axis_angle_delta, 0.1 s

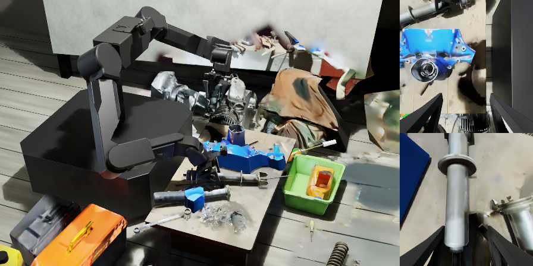R 450 -168 38, 56 16 -81, 30 -95 2, 54. L 344 102 229, 0 -42 -91, -100 0 0, 61. Camera 879 -1521 1215, -29 77 -56, 94 35 0

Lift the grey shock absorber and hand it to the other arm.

right position: 0.2 0.7 -0.5; rotation: 0.85 0.08 0.51 0.9; gripper: 5.4
left position: 0.0 0.0 0.0; gripper: 6.1
